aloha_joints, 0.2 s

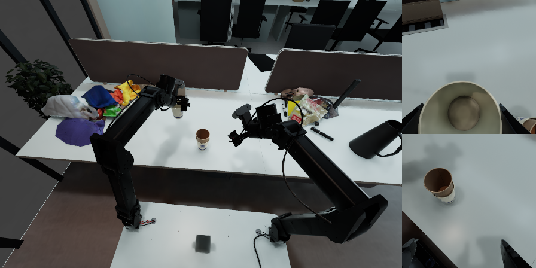R joints 26 78 78 -44 -11 -12, 340 -115 245, 53 46 -71, 65 -76 0, 87. L joints -17 105 108 -47 -4 -2, 495 179 241, 68 -14 -72, -21 -98 0, 73. Camera -118 20 782, 62 3 -78, 8 -100 2
[-0.290, 1.836, 1.881, -0.813, -0.067, -0.030, 0.83, 0.447, 1.370, 1.359, -0.772, -0.195, -0.215, 0.99]

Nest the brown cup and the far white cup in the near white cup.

[-0.344, 1.802, 1.826, -0.793, -0.058, -0.019, 0.79, 0.447, 1.370, 1.359, -0.772, -0.195, -0.215, 1.00]
